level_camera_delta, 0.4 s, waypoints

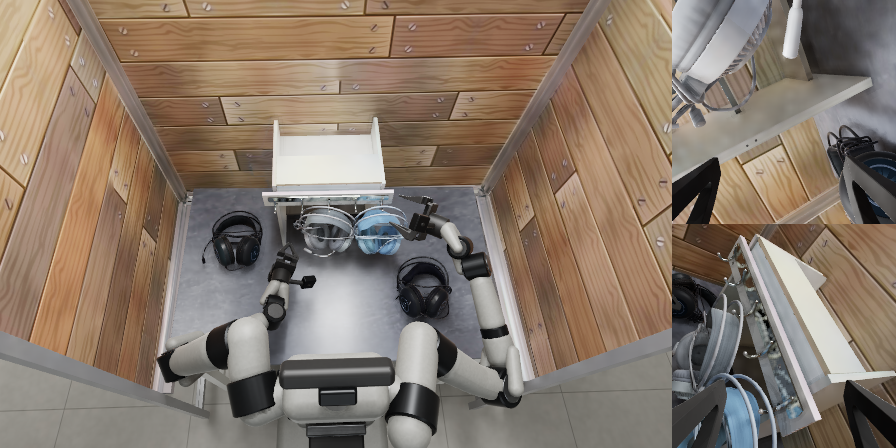R 184 954 571, -82 20 53, 31 -62 72, 74. L -145 1233 568, 6 35 94, -35 88 -31, 79. Camera 1394, 1 88 48, 100 -2 0

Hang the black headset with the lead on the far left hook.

R500500500500500500499 L454509492480469458502
